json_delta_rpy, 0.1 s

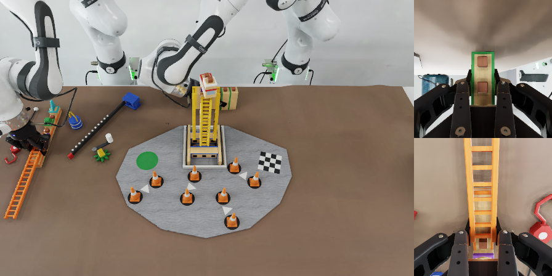R 478 -582 22, 0 -1 -100, -3 -100 1, 32. L 253 67 37, -4 87 -49, -100 -4 0, 32. Camera 1055 -45 890, -59 4 -81, 3 100 3

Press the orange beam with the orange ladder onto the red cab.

{"right": {"grip": 0.00}, "left": {"position": {"x": 0.2, "y": -0.6, "z": 0.0}, "grip": 0.00}}
